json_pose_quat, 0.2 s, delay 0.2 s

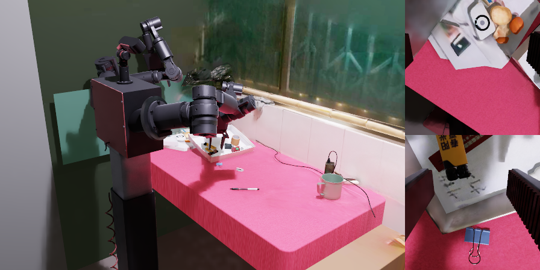R 488 97 74, 2 20 -98, 91 -42 -7, 61. L 377 467 358, 30 3 -95, 62 -76 17, 86. Camera -724 -1443 861, 55 76 -34, 81 -59 0
{"right": {"position": [0.488, 0.097, 0.074], "rotation": [0.080, -0.840, -0.533, -0.063], "gripper": 0.061}, "left": {"position": [0.377, 0.467, 0.358], "rotation": [0.036, 0.928, 0.341, 0.147], "gripper": 0.086}}

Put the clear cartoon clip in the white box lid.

{"right": {"position": [0.499, 0.003, 0.059], "rotation": [0.047, -0.937, -0.344, -0.021], "gripper": 0.063}, "left": {"position": [0.377, 0.470, 0.358]}}
